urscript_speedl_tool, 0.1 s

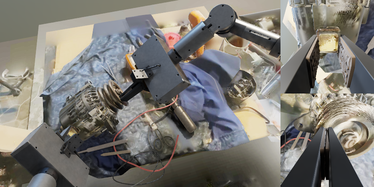R -37 506 273, -71 64 -30, -39 -1 92, 0. L -180 537 176, -6 70 72, 59 60 -54, 20. Camera 647, 0 87 49, 100 0 0

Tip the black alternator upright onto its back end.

speedl(in_tool([-0.031, -0.008, -0.031, 0.00, -0.05, -0.02]), a=5) # right
rq_move(255) # right
speedl(in_tool([0.018, 0.001, -0.006, -0.01, -0.02, -0.07]), a=5) # left
rq_move(255) # left
